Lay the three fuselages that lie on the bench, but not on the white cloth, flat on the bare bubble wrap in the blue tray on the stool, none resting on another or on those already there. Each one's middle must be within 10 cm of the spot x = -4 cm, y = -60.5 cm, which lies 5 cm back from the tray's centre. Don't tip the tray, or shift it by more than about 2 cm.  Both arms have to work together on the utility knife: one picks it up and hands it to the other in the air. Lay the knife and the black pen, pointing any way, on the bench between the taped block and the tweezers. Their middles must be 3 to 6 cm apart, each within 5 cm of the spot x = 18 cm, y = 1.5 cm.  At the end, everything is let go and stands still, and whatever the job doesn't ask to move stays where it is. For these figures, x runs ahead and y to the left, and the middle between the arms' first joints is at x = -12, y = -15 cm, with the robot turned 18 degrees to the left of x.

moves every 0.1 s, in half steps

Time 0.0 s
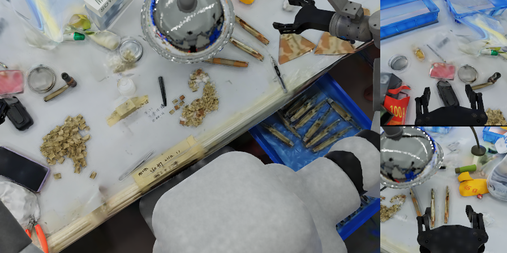C580 R558734365431557545555501583073e612715258 L371739307476559577595499531072e428718191

L513504503500500500495
L527506508498500500495
L550514512498502499492
L568518516498504499495
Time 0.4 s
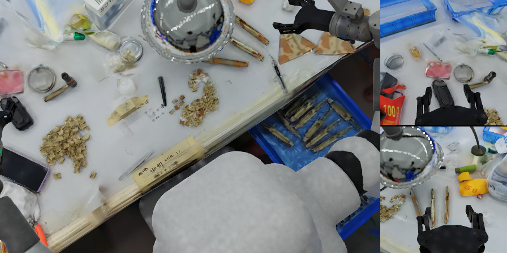C580 R558734365431557545555501583073e612715258 L378741308476560576595499531065e431720191

L548514513
L548512513498502499495
L558516510496502501495
L576520516e524514498
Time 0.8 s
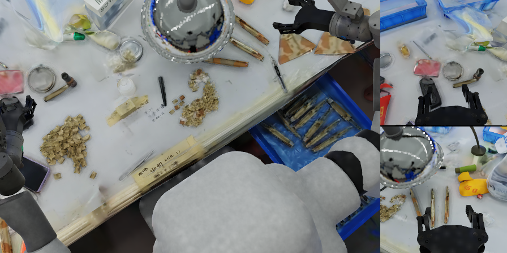C580 R558734365431557545555501583073e612715258 L389744311477562575596500529060e436723192

L546512509e509504496
L548512509498502499495
L560514510498502500495
L578518514498504499500
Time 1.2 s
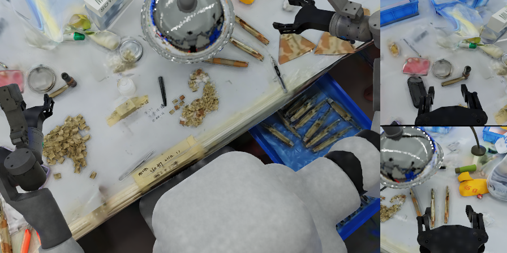C580 R558734365431557545555501583073e612715258 L399747313478563575596500528055e440726192

L549512508
L549508508500502500495
L561512506498502500495e519508495
L580518507e524510496
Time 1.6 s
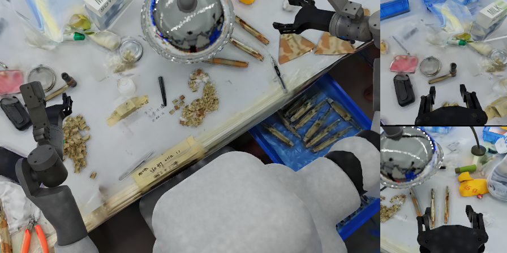C580 R558734365431557545555501583073e612715258 L411750314479564574596500528051e445728192

L548510505
L552510504498502499495
L563512503496502501495
L580516505
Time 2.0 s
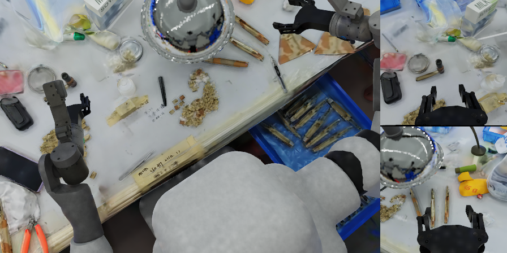C580 R558734365431557545555501583073e612715258 L422752315479565573596501527047e450730193

L550510502
L552508502497502497495e512504499
L562506501496502499495e517504502
L577506504
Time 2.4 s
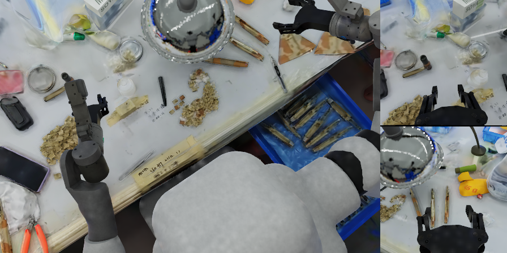C580 R558734365431557545555501583073e612715258 L432754315480567572597501526042e454731193

L552504502
L554504501497502497495
L563500503496502499495
L580500505e531506511
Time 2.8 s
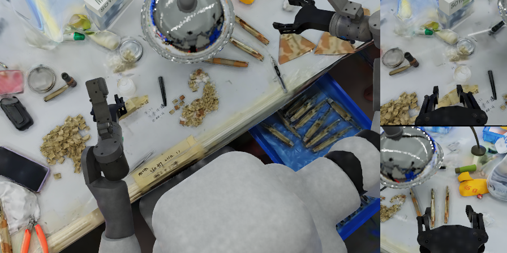C580 R558734365431557545555501583073e612715258 L445755315481569570597501525038e462733195

L552500504e509502504
L553502505497504497495
L562504507493504498495
L577504512493504498500
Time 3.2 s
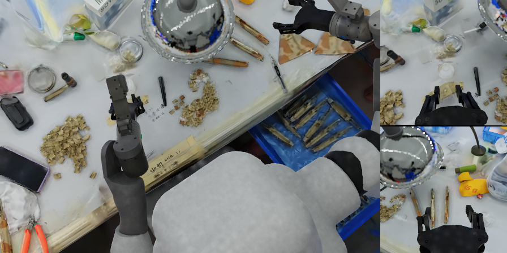C580 R558734365431557545555501583073e612715258 L457756316483571568597501523033e467734197

L549502508
L546516509493504496500e495500522
L550532512486506495500e491500531
L551530516487508499500
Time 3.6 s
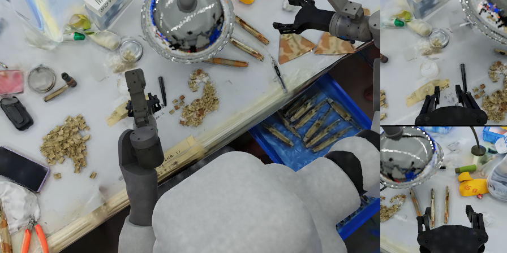C580 R558734365431557545555501583073e612715258 L468760318487576563598500520033e469734202

L536518512493504498500
L531516507495502497500
L528518505494502499500e489498515
L528516505e481498515
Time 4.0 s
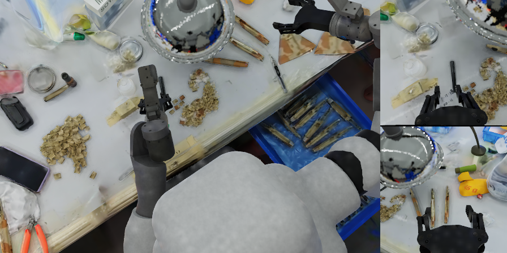C580 R558734365431557545555501583073e612715258 L474764319490579560598498519033e471734205

L516510504497502503500
L515510501
L513506503e482498509
L511506501e473498509
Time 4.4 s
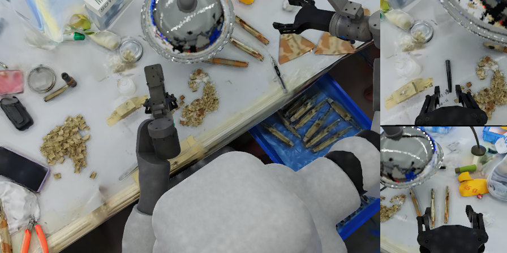C580 R558734365431557545555501583073e612715258 L478766319490580559598499518033e469733207

L506506501499502502500
L513506501
L513506501498500500500
L509502502e473496515
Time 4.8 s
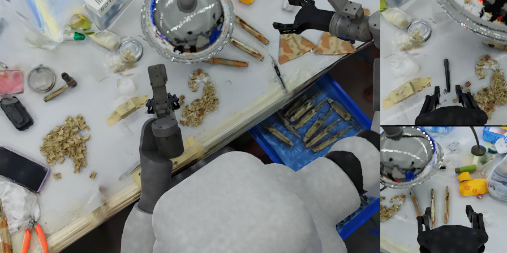C580 R558734365431557545555501583073e612715258 L479767319490581558598500517033e468733208

L504500501e468496512
L492498502
hold
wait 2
L499508511
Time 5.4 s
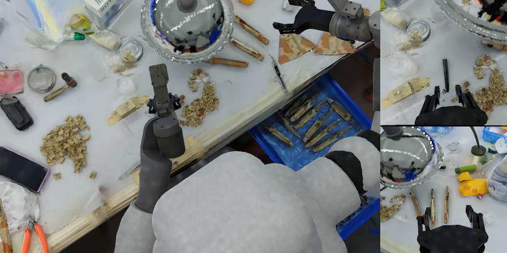C580 R558734365431557545555501583073e612715258 L480768320490581558598500517033e463733210

L497514519
L493524531504500501495e455488526
L493530539507502502495e446484530
L487538532503502505494
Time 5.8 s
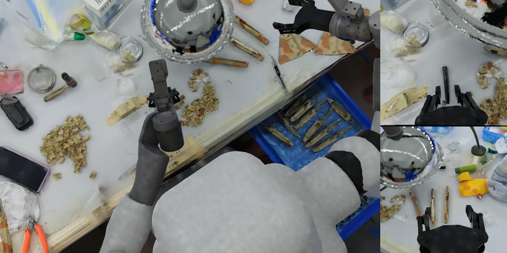C580 R558734365431557545555501583073e612715258 L479773326490579561599500517028e457731214

L492536527
L496534517
L498528515
L502520510e484494510
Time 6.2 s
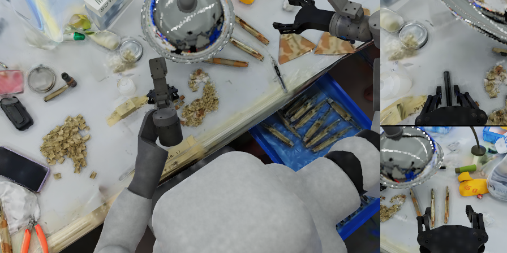C580 R558734365431557545555501583073e612715258 L478780330490579561599500517026e455730217

L501514506e483494508
L497510503502502501493
L498508499500500502493
L498506499500500502490
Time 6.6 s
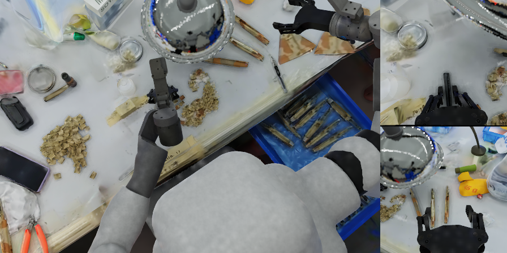C580 R558734365431557545555501583073e612715258 L478781330489578562599500517020e453729218

L500504500500500500494
L501504498
hold
hold
hold
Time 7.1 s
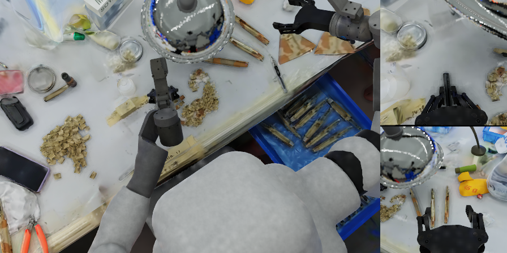C580 R558734365431557545555501583073e612715258 L478781331489578562599500517014e453729218

L500502498498500500485
L500502498498500500485
L502502500500500498489
L502502500500500498489
L500502500500500500489
L500494498
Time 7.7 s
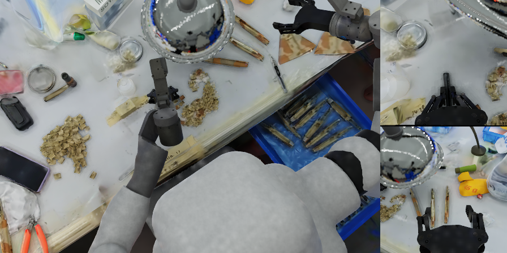C580 R558734365431557545555501583073e612715258 L478781330489578561599500517011e453729218

L500486498
L501472496
L502462493
L504466491
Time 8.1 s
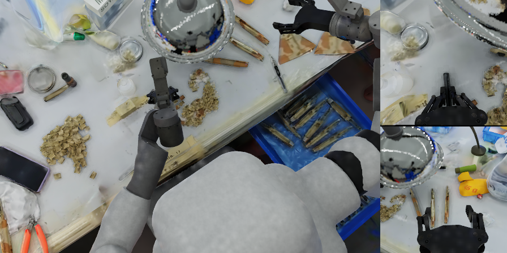C580 R558734365431557545555501583073e612715258 L478776329489578561599501517011e453729217

L502472491e487498497
L501486494e485496499
L499492502
L500496502
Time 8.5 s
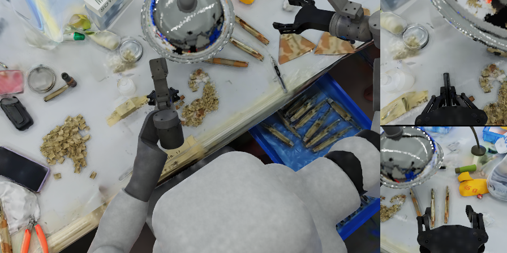C580 R558734365431557545555501583073e612715258 L479774327489579561599500517011e452729217

L499496502
L499496502
L499496502
L499496502
L500496502
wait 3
L498494499502506500490
L495492497503510497490
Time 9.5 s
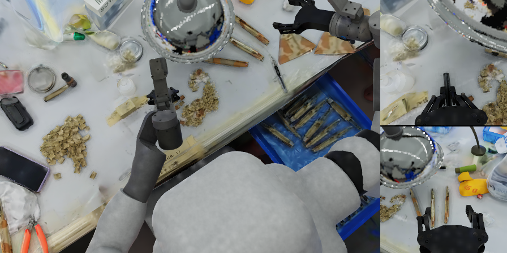C580 R558734365431557545555501583073e612715258 L479773327491578562599500515011e451729216

L488488493505516497490
L489486488507522496490
L483488480509528496490
L479490474509532494490
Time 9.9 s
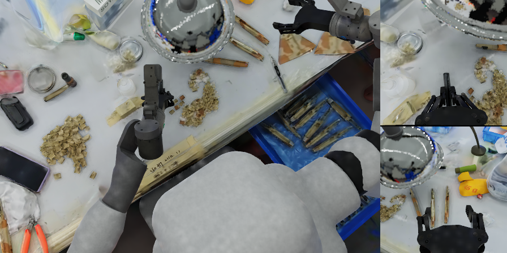C580 R558734365431557545555501583073e612715258 L477771324507574567600494496011e437724210

L475496465507534496490
L478498462508536498490
L481500457504536501490
L481498457502536501490
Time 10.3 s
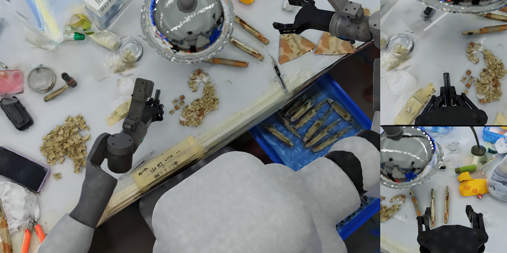C580 R558734365431557545555501583073e612715258 L474770316527571565595492469011e422713203

L484496459502536501490
L482498459501536504490
L484500459501536506490
L481502457501536506490
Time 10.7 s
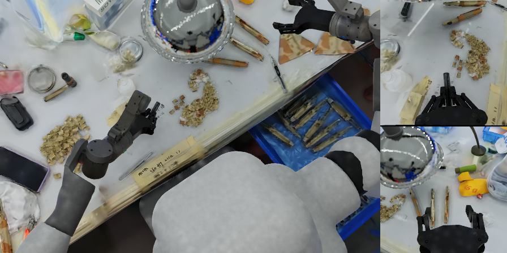C580 R558734365431557545555501583073e612715258 L472769307543570557583495444011e413703199

L479508456498536507490
L477510456498536509490
L477510458498534509490
L477512458498532509490
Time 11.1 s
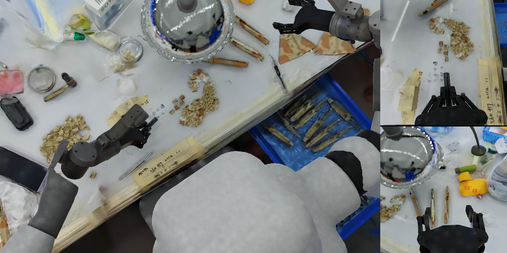C580 R558734365431557545555501583073e612715258 L469771298553573543565498424011e408696198

L478514462498528509490
L479516464498524509490
L482518469498520507490
L484518477497516505490
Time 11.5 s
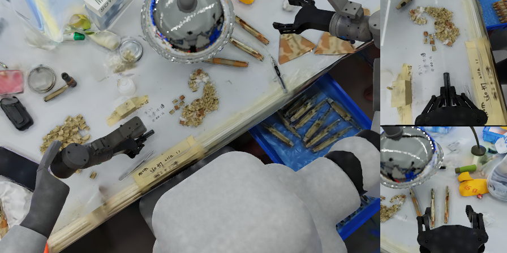C580 R558734365431557545555501583073e612715258 L466774291556577532550500414011e407692198

L488512486499510504490
L494514491499506502490
L496516493499506502490
L497516495
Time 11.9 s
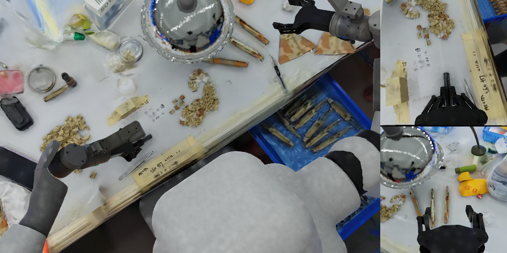C580 R558734365431557545555501583073e612715258 L464777289555578529546500411011e407692199

L499514496500504500490
L499510496
L501512498
L504514499
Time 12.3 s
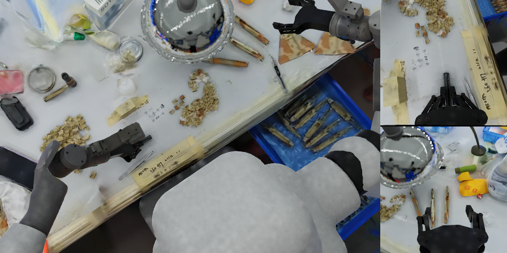C580 R558734365431557545555501583073e612715258 L464779288556578528545500411011e407693199

L503514497
L501508498500500500514
L502504500500500500512
L502502500500502500509
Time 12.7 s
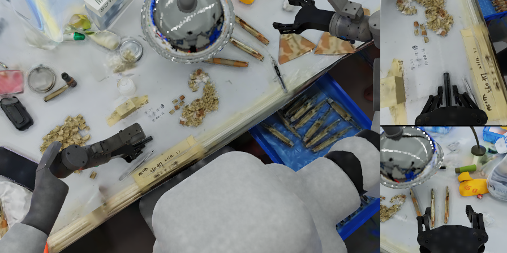C580 R558734365431557545555501583073e612715258 L464780288556578528545500411021e407693200

hold
hold
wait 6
R490510494501496498492 L498486499
R483522490501494494492 L495472497
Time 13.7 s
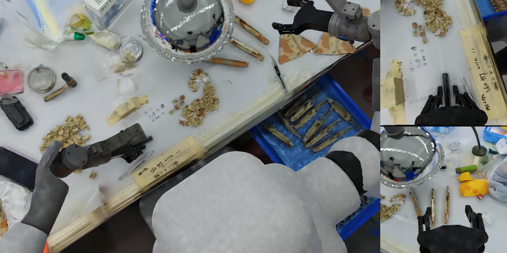C580 R557735364431558544554500584068e613715258 L464779288556578527544500410022e407692199

R470540479501488489487 L478454493
R460550471503484487491e521482495 L464444486
R470536479500490492495e522482497 L469460491
R473538474500488490491 L473474492
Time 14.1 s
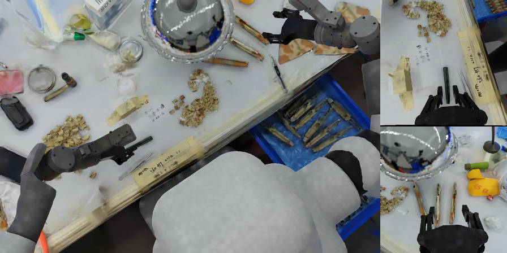C580 R551742361432562540548496588058e615713257 L459771286556578528544500410022e405688195

R466546469503484489492 L472474486
R460552463503480489495 L463472484
R475534475500488492500 L475482492
R475534475500490492492 L484488494500498500507
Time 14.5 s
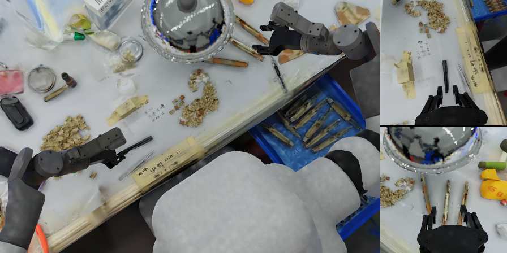C580 R545751355433566534538491592050e616712257 L454767283556578528544500410022e404684191

R468542469504486491492 L486488493500498500507
R464546464504482491494 L482490494500498500505
R477532473502488493500 L489492497
R483526480501492494493 L494496499
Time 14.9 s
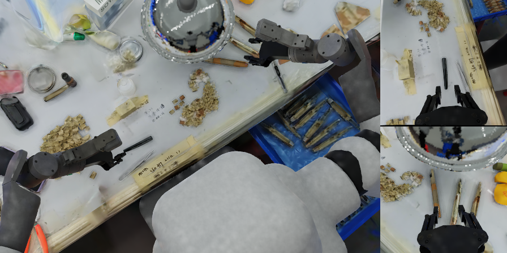C580 R539759349434569529527486595041e616712257 L452765282556578528544500410029e404683190

R483524480501492494494 L496498501
R483520482503492495500
R486516487503492497500
R489514488501494498500
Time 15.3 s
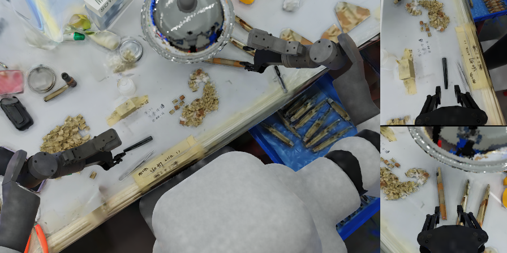C580 R536763346435571527522484596037e616712257 L452765282556578528545500410029e404683190

R494512491
R494508493501498498500
R494508493501496498500
R492508492
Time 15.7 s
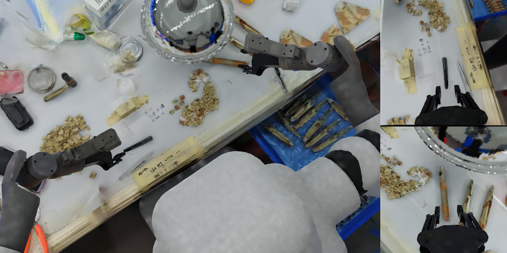C580 R535765345435572526520483597037e616712258 L452765282556578528545500411029e404683190

R494508493
R494508493500496498500
R495508495
R498504499
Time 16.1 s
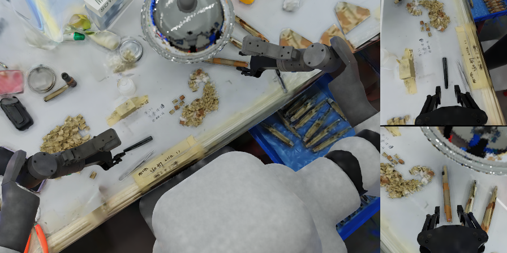C580 R534766344435572525518483597037e616712258 L452765282556578528545500411029e404683190

hold
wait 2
R493508504
R485516506496500501500
R474526513494500501500
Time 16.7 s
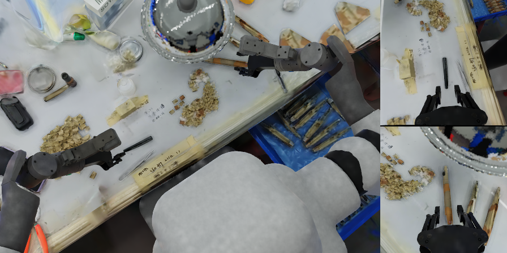C580 R533768344435573524518484597037e616713259 L452765282556578528545500411029e404683190

R469536516492500502500
R473538515494500501495
R477538514496500501495
R482532509498500500495
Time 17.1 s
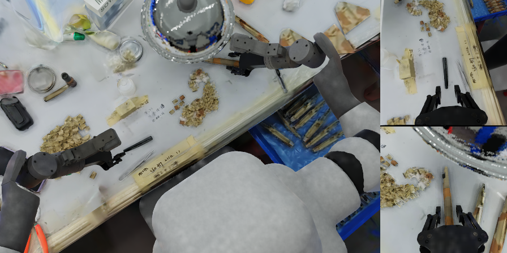C580 R527776347435573520517488598032e611716265 L452765282556578528545500411029e404683190

R485528508
R491522504499500502500
R495516503
R499510502500500500469
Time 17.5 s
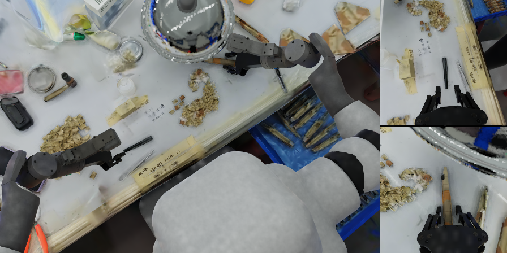C580 R525779348434572520517489598024e609718267 L452765282556578528545500411029e404683190

R501508498500500498469
R501506498500500498483
R501506498498500499483
R503506497498500499483
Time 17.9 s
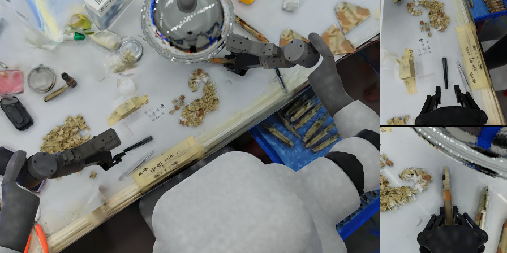C580 R525780348434572520517489598017e609718267 L452765282556578528545500411029e404683190

R503498497
R504490499
R508476498
R510464500
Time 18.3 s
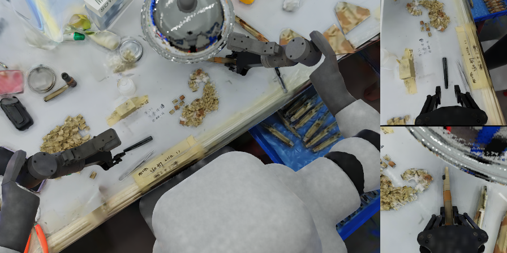C580 R526777348434573519517490598017e610717267 L452765282556578528545500411029e404683190

R514468499
R514476499
R510488498
R504494499
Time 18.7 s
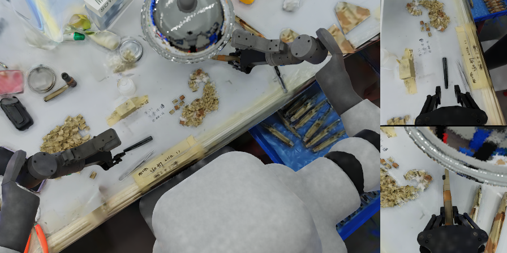C580 R528773348434573519517489598017e612716266 L452765282556578528545500411029e404683190

hold
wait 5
R514494499501506504490
R527488500501508506490
R549486496502516508490
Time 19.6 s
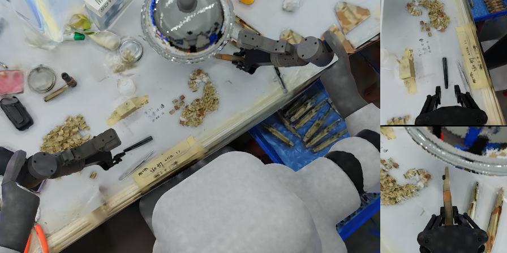C580 R532770347433571523521489597016e613715262 L452765282556578528545500411029e404683190

R564482492503522512490
R543494491502514508490
R547500490501514506490
R559496489502520510490
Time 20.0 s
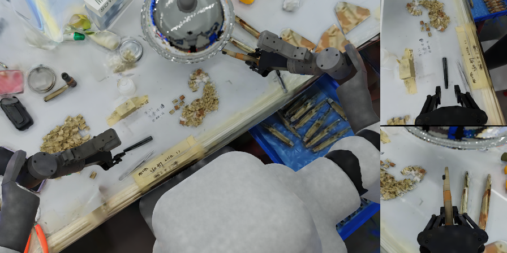C580 R540768346431566530531489594016e614713252 L452765282556578528545500411029e404683190

R569500487500524510490
R568500485502522510490
R571502487502522510490
R575504486500524508490
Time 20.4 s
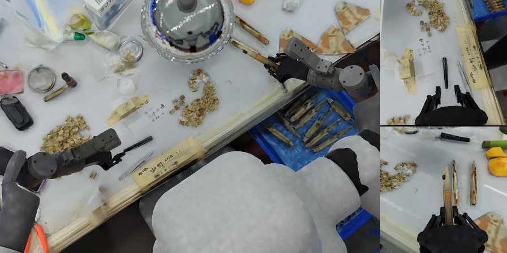C580 R554767343432560542547491588016e613711239 L452765282556578528545500411029e404683190

R549504490501516504490
R549502490501516504490
R561498489501520506490
R575502486499524506490
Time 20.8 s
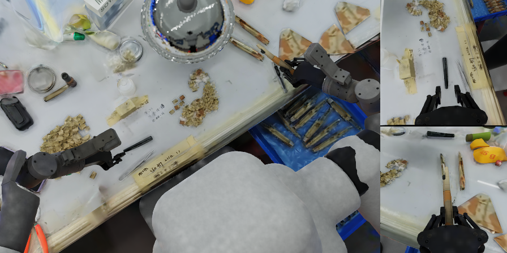C580 R567767341436556552560494580016e610708229 L452765282556578528545500411029e404683190

R551502489499516504490
R550502488501516504490
R562500483501520506490
R575506477499524506490
